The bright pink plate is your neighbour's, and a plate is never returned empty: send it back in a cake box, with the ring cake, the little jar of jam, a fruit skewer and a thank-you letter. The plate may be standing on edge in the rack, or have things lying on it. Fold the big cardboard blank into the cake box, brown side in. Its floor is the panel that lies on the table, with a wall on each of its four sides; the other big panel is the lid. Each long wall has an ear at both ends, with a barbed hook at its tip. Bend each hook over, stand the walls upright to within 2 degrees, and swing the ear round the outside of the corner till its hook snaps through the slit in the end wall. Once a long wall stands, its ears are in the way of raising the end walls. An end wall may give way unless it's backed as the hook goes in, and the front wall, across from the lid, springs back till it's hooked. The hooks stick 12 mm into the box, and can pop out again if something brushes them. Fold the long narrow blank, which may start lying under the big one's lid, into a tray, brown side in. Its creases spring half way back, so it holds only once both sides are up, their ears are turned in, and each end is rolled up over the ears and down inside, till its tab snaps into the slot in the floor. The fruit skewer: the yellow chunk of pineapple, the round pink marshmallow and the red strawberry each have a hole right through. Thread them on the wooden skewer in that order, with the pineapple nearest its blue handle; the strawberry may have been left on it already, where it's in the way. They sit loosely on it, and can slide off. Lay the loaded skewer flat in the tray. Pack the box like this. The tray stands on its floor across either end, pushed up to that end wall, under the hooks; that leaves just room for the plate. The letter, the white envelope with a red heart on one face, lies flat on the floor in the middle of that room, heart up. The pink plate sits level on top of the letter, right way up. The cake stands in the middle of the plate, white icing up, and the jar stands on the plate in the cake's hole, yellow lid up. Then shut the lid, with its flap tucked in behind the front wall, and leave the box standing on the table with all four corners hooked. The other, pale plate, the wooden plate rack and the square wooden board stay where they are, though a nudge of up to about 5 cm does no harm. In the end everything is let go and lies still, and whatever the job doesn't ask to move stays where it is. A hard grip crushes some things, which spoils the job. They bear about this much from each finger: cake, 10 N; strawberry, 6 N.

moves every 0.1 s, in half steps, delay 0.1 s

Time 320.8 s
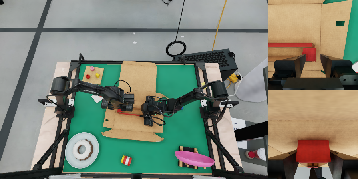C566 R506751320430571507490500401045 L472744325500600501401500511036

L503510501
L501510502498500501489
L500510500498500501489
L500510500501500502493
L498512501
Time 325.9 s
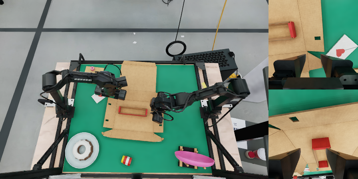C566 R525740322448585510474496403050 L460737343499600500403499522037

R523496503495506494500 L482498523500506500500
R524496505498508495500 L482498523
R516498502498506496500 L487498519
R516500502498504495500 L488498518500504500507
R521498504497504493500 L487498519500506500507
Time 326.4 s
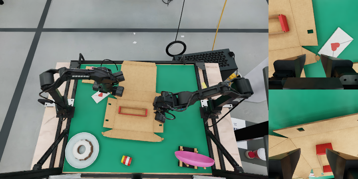C566 R531741323454588511469495405050 L457736349499600500403499525040

R524498505497506493500 L484498523500506500500
R523496503496508495500 L483500525500504500500
R523498503497506493500 L483500525500504500500
R524498505497506493500 L483498525500506500500
R524498505497506493500 L485498524
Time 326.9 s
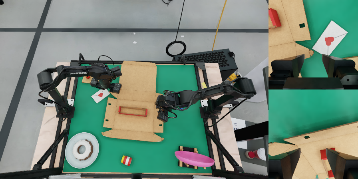C566 R537740324461591511464495407050 L453736355499600500404499529043

R516498502497504497500 L490498517
R518498501496504495495 L486500517500504500507
R521498504498506495495 L486498522500506500507
R524498505497506493500 L483498525500506500505
R523498503497506493500 L485498524
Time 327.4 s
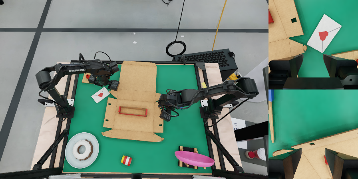C566 R543740325466594510459495409045 L449736361499600500406499533050

R523500503497506493500 L485498524500504500500
R523498503497506493500 L483498525501506502500
R524498505495506494500 L485498524
R517498503498506495500 L488498518
R517498503498506495500 L488498518500504500507
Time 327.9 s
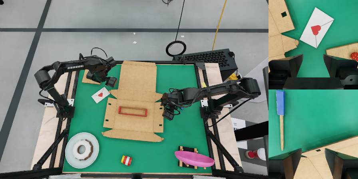C566 R549741326473596508454495411045 L445735366499600500406499535051

R521498502498504495500 L486500522500506500507
R523498503496506495500 L485498524500506500505
R523498503497506493500 L485498524
R524498505497506493500 L485498524500504500500
R523498503497506493500 L483498525
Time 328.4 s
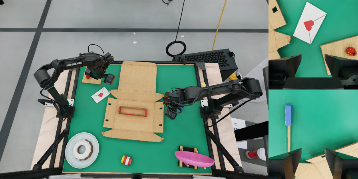C566 R555740326480598507450496414045 L442735372499600500408499539058

R523498503497506493500 L483498525500506500500
R516498502498504496500 L488500518
R517498503497504497495 L488500518500504500507
R521500504496506495495 L486500522500504500507
R524500505497508493500 L483500525500504500500
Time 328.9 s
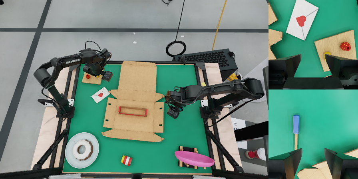C566 R560741327486599505446496416041 L438734378499600500409499542064

R523500503497506493500 L485500524500506500500
R523500503497506493500 L486498524
R521500504498506495500 L488498523500504500500
R517498503498506495500 L489500520
R514498502498504495500 L488500518500504500500
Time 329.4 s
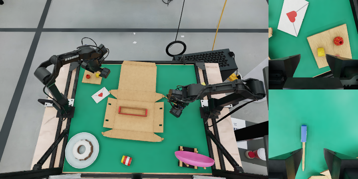C566 R566741328493600503441498419041 L435734383499600500411499545064

R512498501 L492500512
R510500502499502498500 L493502510
R512504501498504496500 L493504510500502500500
R512504501498504496500 L492504512
R512502501498504496500 L494504511500504500500
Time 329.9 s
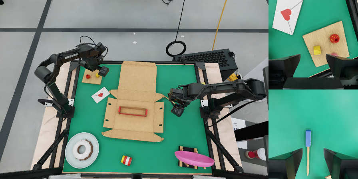C566 R570741328497600502439500421041 L432735386499600500412499547064

R510502502 L495504509
R508502503497504499500 L495504509
R509502500498502496500 L497502508
R507502501499502498500 L496502506
R507502501499502498500 L496502506500502500500
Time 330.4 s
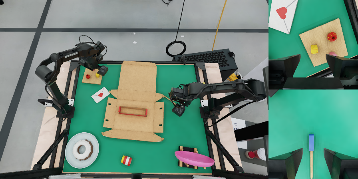C566 R572742328500600500437500422041 L431735388499600500412499548064

R505502502 L496504506
R500502500 L500506504
R498506501 L501508502
R498508501 L500508500
R498508501 L499510498
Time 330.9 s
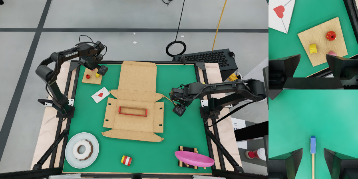C566 R573744328500600500436500423041 L431737389499600500413499549064

R497508499 L500510500
R497508499 L501508502
R498506501 L500508500
L499506498
hold
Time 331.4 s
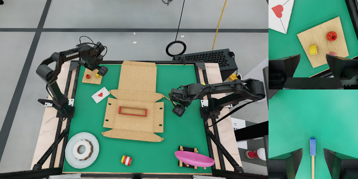C566 R573745328500600500436500423041 L431739389499600500413499549064

hold
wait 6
R500504500
R498508501
R498512501
R500512500
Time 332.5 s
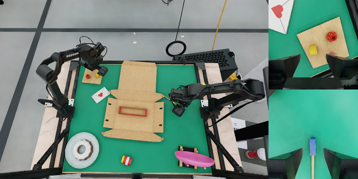C566 R573747329500600500436500423041 L431739389499600500413499549064

R502510499
R501510502
R500510500
R500510500
R500510500
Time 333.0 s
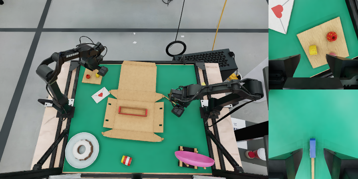C566 R572749329500600500436500423041 L431739389499600500413499549064

R503506501
R502506499
R500508500
R502510499
R502510499
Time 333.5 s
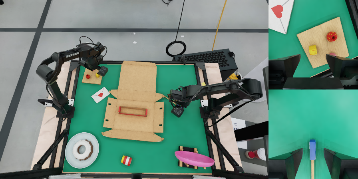C566 R572751329500600500436500423041 L431739389499600500413499549064

R501508502
R500504500500502500466
R502502499499502498466
R502502499499500498478
hold
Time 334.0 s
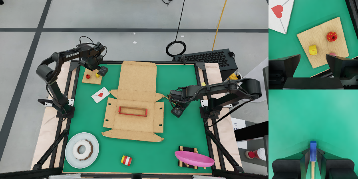C566 R572752329500600500436500423011 L431739389499600500413499549064

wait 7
R501488502 L501508502
R498476501501498502490 L499518503
R496470502 L499524503
R496468502501496502490 L498522501
R495468502 L498522501
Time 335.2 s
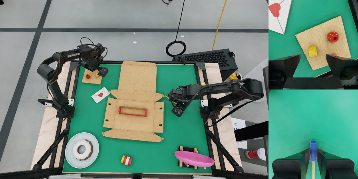C566 R572747329500600500437500422011 L431743389499600500413499549064

R496468502501496502490 L497522503
R496480502 L497516503
R491484509500492504490 L498510501
R484484514500488504490 L500506500
R479480516501486506490 L500506500
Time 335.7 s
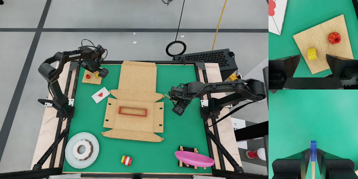C566 R571741331498600500442499419011 L430746389499600500413499549064

R479480516501486506490 L500506500
R482484513500488504490 L500506500
R482490514500488504490 L500506500
R479492516500486504490 L499506503
R476492520501486506490 L500506500
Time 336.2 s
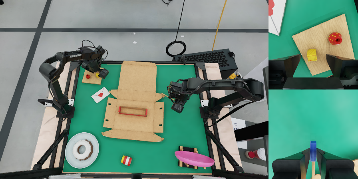C566 R566738334494600499451497413011 L430748389499600500413499549064

R476492520501486506490 L500506500
R476492520501486506490 L500506500
R481492515502490504490 L497504499
R480494513502490504490 L498502501500500500471
R477494517500488504490 L500500500500502500471
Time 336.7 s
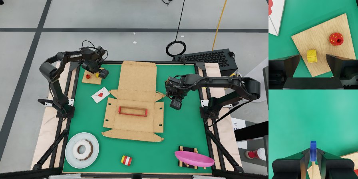C566 R561737338490600499461495408011 L430749389499600500413499549054

R476492520501486506490 L500500500500500500481
R476492520501484506490
R474492520501486506490
R480494513500490504490
R482494513500488504490 L500500500500500500485
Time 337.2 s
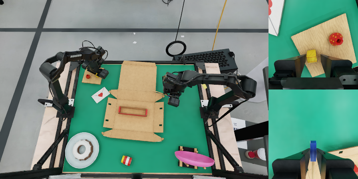C566 R556736343486599497473493404011 L430749389499600500413499549035

R479494516500488504490 L500500500500500500485
R474492520501486506490 L500500500500500500490
R474492520502486505490
R476492520502486505490
R482496514500488504490
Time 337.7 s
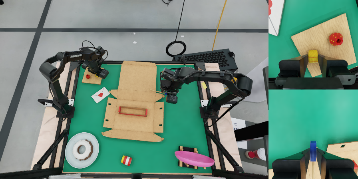C566 R550735347483598496484493402011 L430749389499600500413499549023

R481494515500488504490 L500500500500500500507
R479494516500488504490
R476492520501486506490
R476494520501486506490
R476492520502486505490
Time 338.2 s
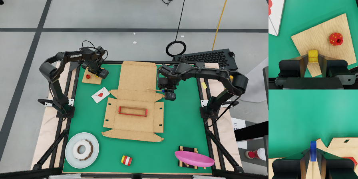C566 R546734351479598493495492400011 L430749389499600500413499549022

R481494515502490504490
R481494515500490504490 L502488499502500499500
R479492516500486504490 L504478498503502497500
R478492519500484504490 L504472498
R476492520501486506490 L504472498503502497500
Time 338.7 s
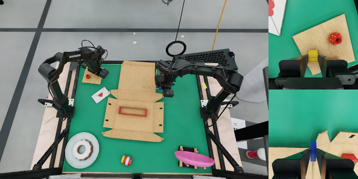C566 R540733355477597491507492401011 L430746389500600501413499550022

R476494520501486506490 L504472498
R482496514502490504490 L504480498504500498500
R482494514502490504490 L509482496506502495500
R479494516500488504490 L516482491509504491500
R476492520500486504490 L520482487509504491500
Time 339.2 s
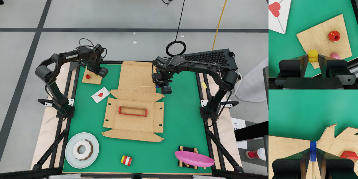C566 R535732359474596488517493402011 L432740388504600506414500551022

R476492520501484506490 L518482487509504491500
R475492518501486506490 L519482489509504491500
R481494515500490504490 L514486492508502494500
R482494514500490504490 L516488491508502494500
R481494515502486504490 L518486487509504491500
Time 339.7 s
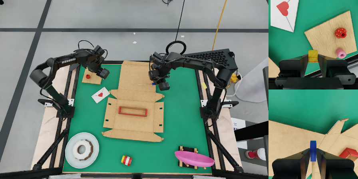C566 R530731363472595485527493404011 L437737385510599513416502554022

R476492520502486505490 L522486486509504491500
R476492520500486504490 L522486486509504491500
R476492520501486506490 L522486486511504491500
R482494514500488504490 L517488490510504493500
R482494514502490504490 L517490488508504494500
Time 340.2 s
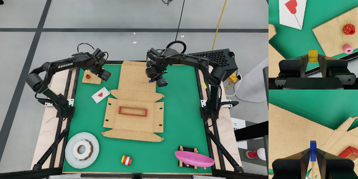C566 R525729368470594482539495408011 L442733382518596520418503557022

R480492518502488504490 L518488487508502492500
R476492520501486506490 L522486486509502491500
R478492519501486506490 L522486486511504491500
R475492518501486506490 L522486486511504491500
R482494514500488504490 L517488490508504494500
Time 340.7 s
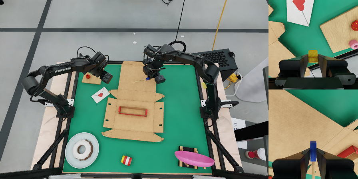C566 R520728372468592478549496413011 L448730379526593528420505560022

R482492514502488504490 L517488490508502494500
R480494518502488504490 L519486489509502491500
R476492520500486504490 L522486486511504491500
R478492519500486504490 L522486486511504491500
R478492519501486506490 L522486486509504491500
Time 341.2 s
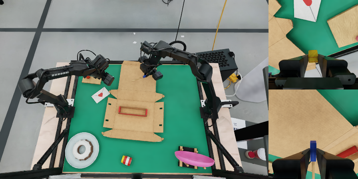C566 R515727376468591474559498419011 L452727376533588534422505563022

R482494514502488505490 L517490488508504494500
R490494507 L517488488508502494500
R496498502 L520486487509502491500
L522484486511504491500
L522486486511504491500
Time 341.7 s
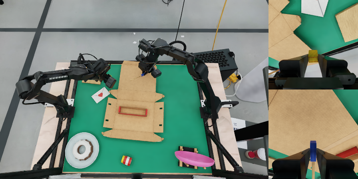C566 R513727378467591473563500423011 L458724372540583540424505565022

L522486486509504491500
L517488488508502492500
L517488488508502494500
L518488487510504493500
L522486486511504491500
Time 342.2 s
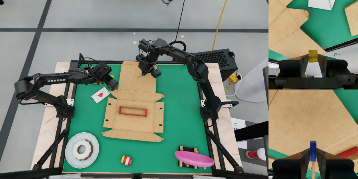C566 R513727378467591473563500423011 L463721369546577545427504568022

L522486486511504491500
L522486486509504491500
L517488488508502492500
L517486490508502492500
L520486487509504491500
